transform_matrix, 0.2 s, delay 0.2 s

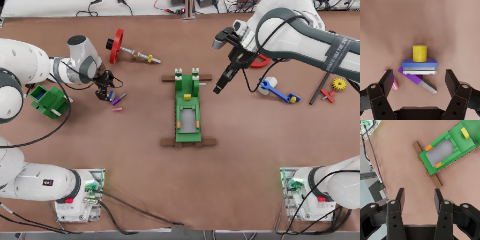R 304 -95 368, -31 38 -87, 74 -48 -47, 46. L 450 408 46, -14 -6 -99, 97 -19 -13, 78. Camera -47 30 1042, 33 2 -94, -1 -100 -3
right matrix: 0.597 0.739 -0.312 0.304 0.792 -0.478 0.381 -0.095 0.132 -0.474 -0.870 0.368; gripper: 0.046
left matrix: 0.182 0.973 -0.142 0.450 0.980 -0.192 -0.057 0.408 -0.083 -0.129 -0.988 0.046; gripper: 0.078

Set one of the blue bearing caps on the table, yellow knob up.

left matrix: 0.186 0.972 -0.146 0.448 0.980 -0.194 -0.038 0.409 -0.066 -0.136 -0.989 0.030
